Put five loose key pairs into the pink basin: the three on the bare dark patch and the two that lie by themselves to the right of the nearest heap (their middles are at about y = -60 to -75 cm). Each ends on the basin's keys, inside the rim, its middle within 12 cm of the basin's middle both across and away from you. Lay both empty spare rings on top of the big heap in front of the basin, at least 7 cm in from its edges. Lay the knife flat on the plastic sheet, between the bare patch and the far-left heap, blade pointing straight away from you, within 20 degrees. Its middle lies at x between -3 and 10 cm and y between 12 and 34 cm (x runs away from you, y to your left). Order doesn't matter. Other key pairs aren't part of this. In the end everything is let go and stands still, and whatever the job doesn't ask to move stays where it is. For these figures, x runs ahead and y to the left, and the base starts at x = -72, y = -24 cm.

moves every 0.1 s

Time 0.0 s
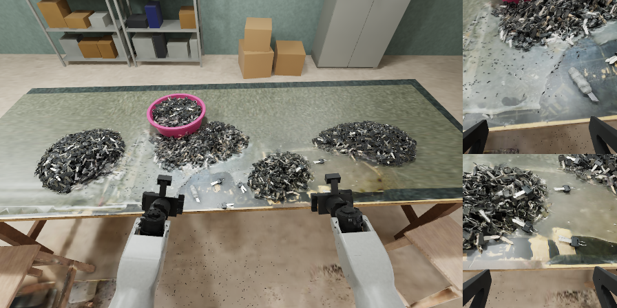C548 R586685365509560580599484501089e578655213 L440684362490559580598518499089e448655210 E500549

B505501504
B510501505
B515502507
B518502507
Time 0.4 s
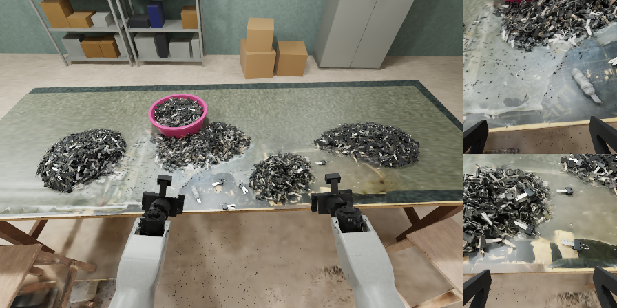C548 R586685366509560580599484501089e578655214 L440684363490559580598518499089e448655211 E500549

B519503507
B519503507
B520503507
B520503507
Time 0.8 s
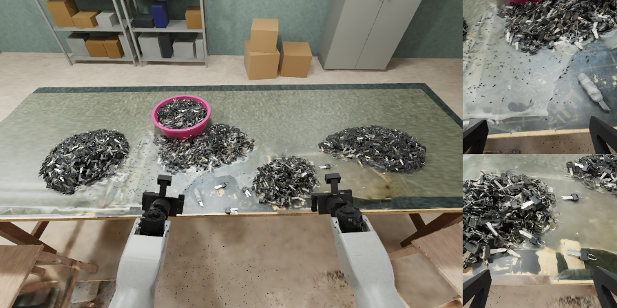C547 R589679368509560580599484500089e579650216 L442678366491559580598518498089e449649214 E500549

B520503508
B520503507
B520503507
B520503507
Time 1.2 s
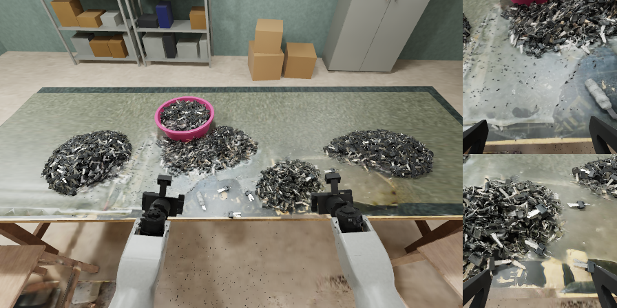C548 R588683364509560580599484500089e579654212 L442682362490559580598518498089e449653210 E500549

B520503507
B519503507
B519503507
B519503507
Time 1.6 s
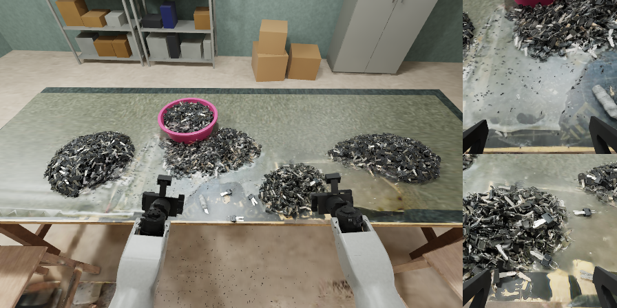C548 R587683364509560580599484501089e578654212 L440682362490559580598518499089e448653210 E500549

B520503507
B520503507
B520503508
B520503508
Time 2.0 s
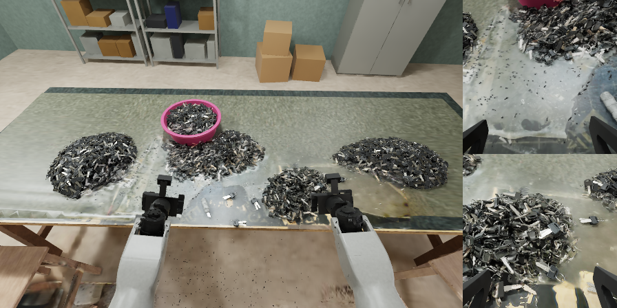C548 R584685369509560580599484501089e576656217 L438684366490559580598518499089e446655214 E500549

B520503507
B520503507
B520503507
B520503507
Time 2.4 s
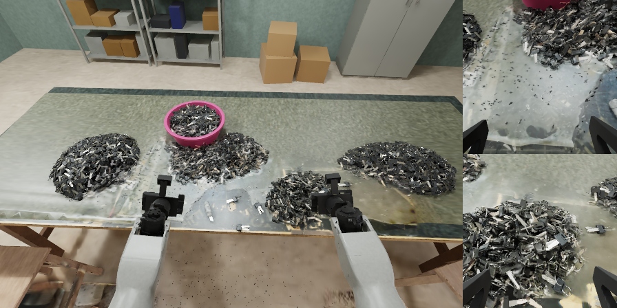C549 R589685364509560580599484501089e581656212 L443684361490559580598518499089e451656209 E500549

B520503507
B520503507
B520503507
B519503507
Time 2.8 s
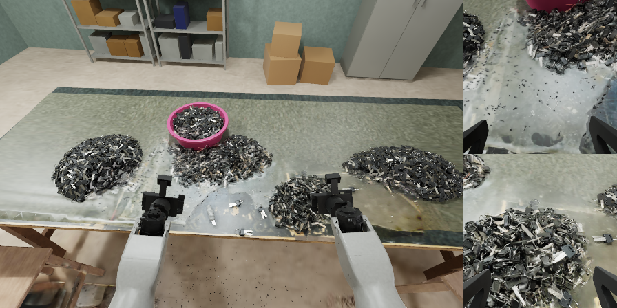C548 R587684365509560580599484500089e577655213 L440683363490559580598518498089e447654211 E500549

B519503507
B519503508
B520503508
B520503507
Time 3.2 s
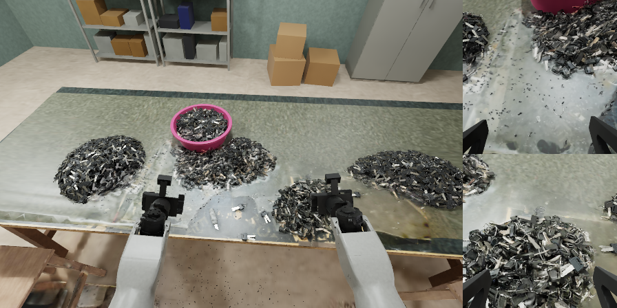C548 R587684366508560580599484501089e579655214 L440683363490559580598518499089e449655211 E500549

B520503507
B520503507
B520503507
B520503507
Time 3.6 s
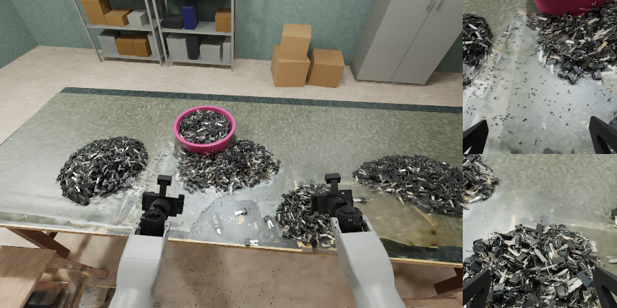C548 R585682368508560580599484502089e577653216 L438681364489559580598518500089e447652212 E500549

B520503507
B520503507
B520503507
B520503507
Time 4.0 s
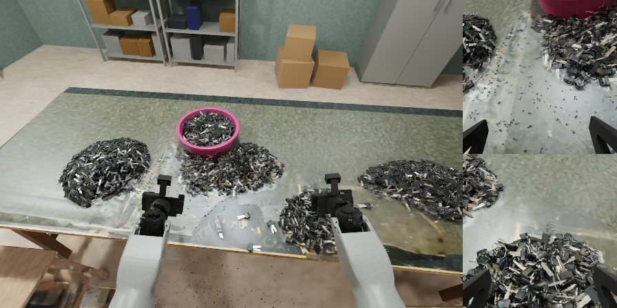C548 R582684365509560580599484500089e573655213 L435683363490559580598518498089e443654211 E500549

B519503508
B519503507
B519503508
B520503507
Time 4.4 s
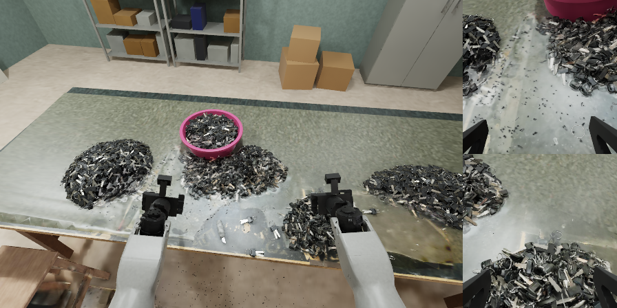C549 R586684369509560580599484501089e577655217 L439683366490559580598518499089e447655214 E500549

B520503507
B520503507
B520503507
B520503507
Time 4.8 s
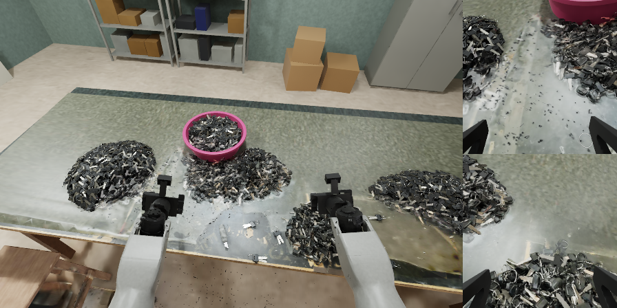C549 R590686361509560580599484500089e580657209 L443685360491559580598518498089e450656207 E500549

B520503507
B520503507
B520503508
B520503508
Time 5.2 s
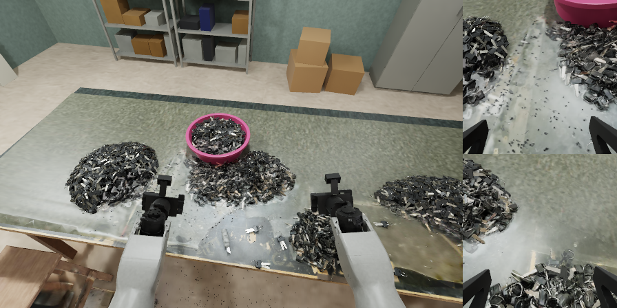C548 R589683364509560580599484501089e580654212 L442682362490559580598518498089e450654210 E500549

B520503507
B520503507
B520503507
B520503507
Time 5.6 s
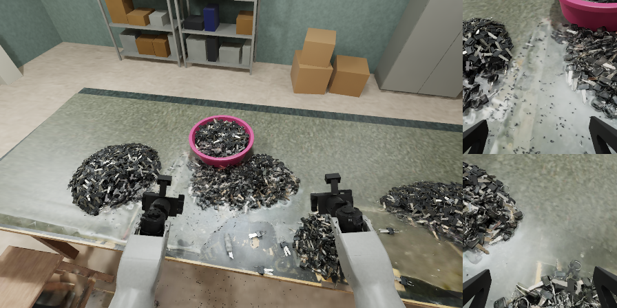C547 R589680369508560580599484501089e581651217 L442679366490559580598518499089e451651213 E500549

B520503507
B520503507
B520503507
B520503507
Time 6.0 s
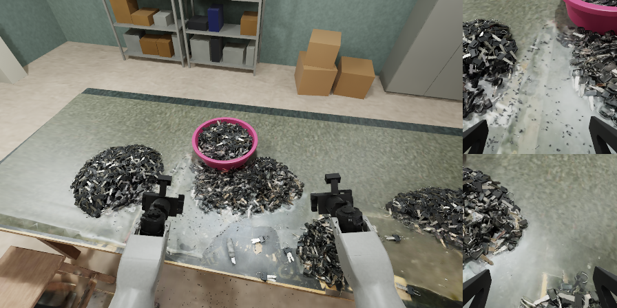C548 R590682364509560580599484501089e582652212 L444680361490559580598518499089e452652209 E500549

B520502507
B519502508
B519502508
B519503507
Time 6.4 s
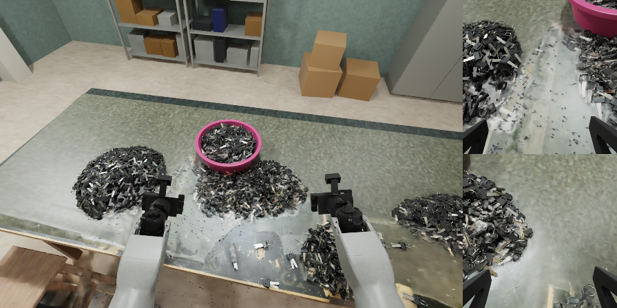C549 R591684366508560580599484502089e583655214 L444683362489559580598518500089e453654210 E500549

B520503507
B520503507
B520503507
B520503507
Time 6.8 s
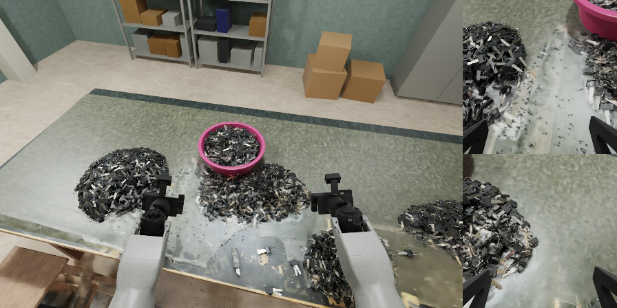C548 R586683365509560580599484500089e576654213 L439682363491559580598518498089e446654211 E500549

B520503507
B520503507
B520503507
B520503508
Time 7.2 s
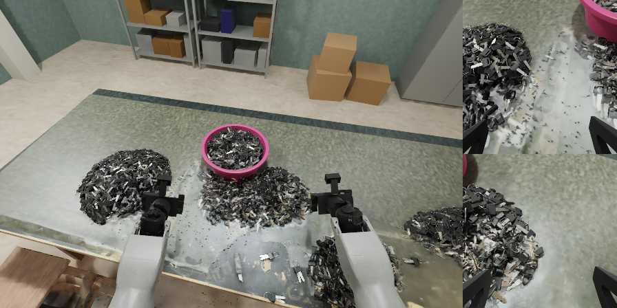C549 R583689362509560580599484501089e575660210 L437688358490559580598518499089e445659206 E500549

B520503508
B520503507
B520502507
B520502507
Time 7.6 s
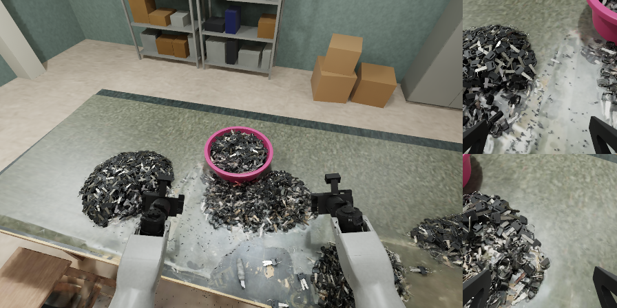C548 R588684366509560580599484500089e579655214 L442683364491559580598518498089e449655212 E500549

B520502507
B520503507
B520503507
B520503507
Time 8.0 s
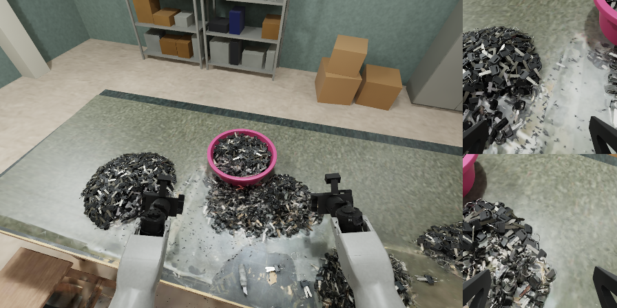C548 R583687365510560580599484500089e573658214 L436686364491559580598518498089e443658212 E500549

B520503507
B520503507
B520503508
B520503508
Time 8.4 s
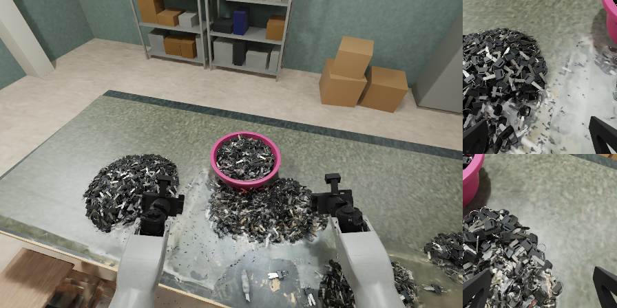C548 R586683367509560580599484501089e578654215 L439682363490559580598518499089e448653211 E500549

B520503508
B520502507
B520502507
B520502507
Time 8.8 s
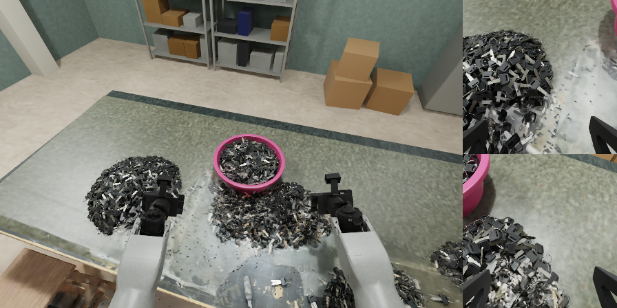C549 R584681367509560580599484501089e575652215 L437680364490559580598518499089e445651212 E500549

B520503507
B520503507
B520503507
B520503507
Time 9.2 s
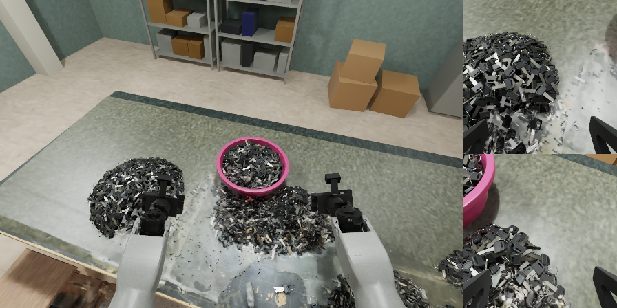C548 R586682365509560580599484501089e578653213 L440681363490559580598518499089e448653210 E500549

B520503507
B515502505
B510501503
B505501501
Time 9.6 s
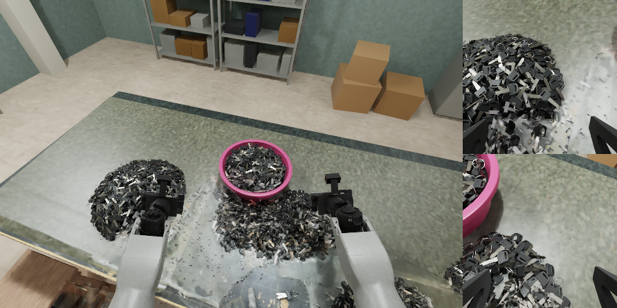C547 R590680366510560580599484500089e580651214 L443679365491559580598518498089e450651213 E499550

hold
hold
hold
E398571
E398571
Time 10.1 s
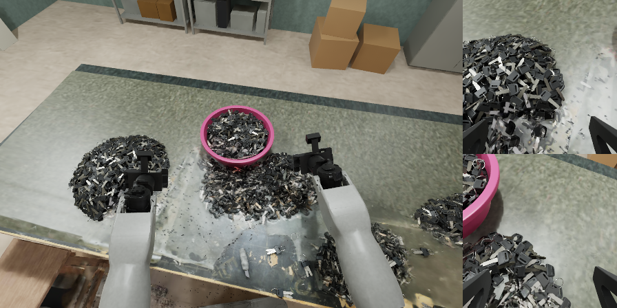C557 R573683369500560580598484511089e580654217 L427682351482559579598518509089e451654201 E492558

E431530
E483498
hold
hold
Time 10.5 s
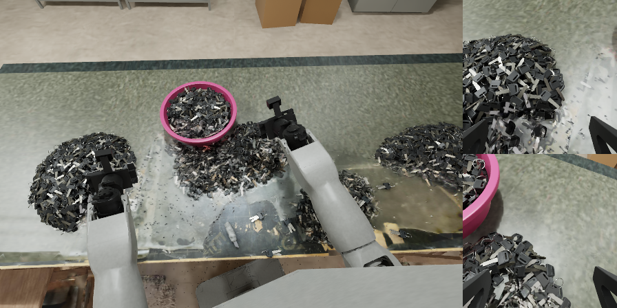C563 R535676382481560578592484535089e580647237 L399675329463559572593518533089e458646189 E480563

R514500493493498497463 L508500496493502496460
R527501486486497494462 L516501491487503492460
R525498492491498495476 L512497494491503494465
R530497494491498495500 L510494496492503495486
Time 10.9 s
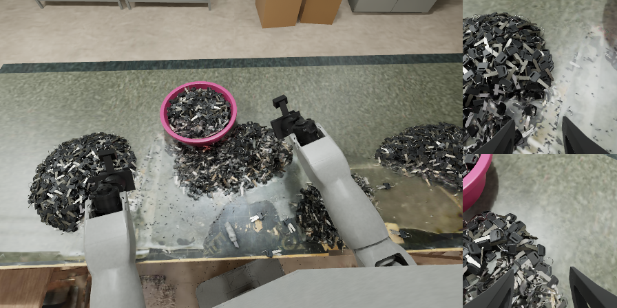C563 R543676379483571568590484540049e588645239 L404677325471572563595514527040e456645189 E480563

R529500486486496494500 L514499492490505493500
R518500488490497496500 L510497496491503494500
R516495499497500496500 L499494497494500498500e410467485
R519495493492499496500e610448555 L498495493489501497500e378455492
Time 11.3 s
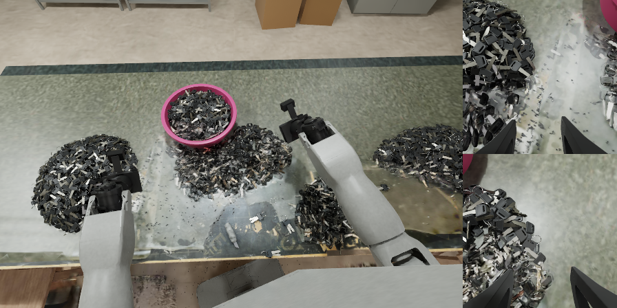C562 R555685379485578560590485542050e601647245 L415684331480578560597508521039e446647192 E480563

R523499484485495496500e639428575 L504498488484503493500e364446502
R531498486486495494500e634427575 L505501487485504494500e379448504
R555496484480495490500e641404584 L510501479480505491500e375433512
R565497476474494488500e645381594 L512501473475506488500e375422520
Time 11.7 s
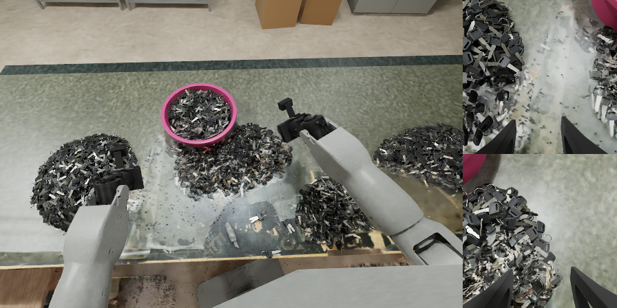C562 R553683378481581556588488546050e616640253 L419683331488583555599504517039e425639193 E480563

R561501473475494488500e629384586 L505501474478505490500e390427520
R574504465469494486500e627368589 L509503469475506489500e397423524
R576505468472496486500e614373582 L501503470479504492500e413430520
R577504472475498486500e601380574 L494502474483503494500e430439517
